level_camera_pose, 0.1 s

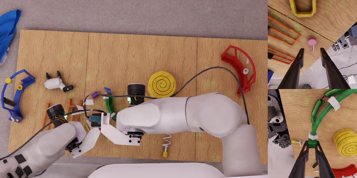R -2 925 76, -2 100 -1, 4 1 100, 11. L -158 1004 44, -6 100 -4, 48 -1 -88, 28. Camera 1058, 0 98 18, 100 0 0
R500731269498600499504501600011 L460751261494600496548499412028

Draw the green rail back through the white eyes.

R501731269498600499497501600000 L460751261494600496548499413028
